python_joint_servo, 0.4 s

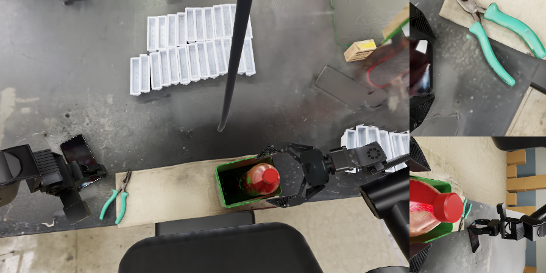R joints 26 -47 -5 -123 -21 -2 79, 212 -126 196, -16 92 -37, 99 17 0, 98. L joints -59 84 -100 -115 -40 -16 -50, 238 362 1, 0 0 -100, -48 88 0, 82. Camera 162 3 855, 24 -1 -97, -2 -100 0
right.servo_j([0.458, -0.813, -0.082, -2.139, -0.366, -0.034, 1.382])
right.gripper.move(0.098)
left.servo_j([-1.025, 1.474, -1.738, -2.014, -0.702, -0.276, -0.870])
left.gripper.move(0.082)

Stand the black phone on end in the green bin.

right.servo_j([0.490, -0.847, -0.190, -2.099, -0.444, -0.062, 1.456])
right.gripper.move(0.097)
left.servo_j([-1.054, 1.526, -1.714, -2.073, -0.669, -0.303, -0.917])
left.gripper.move(0.068)
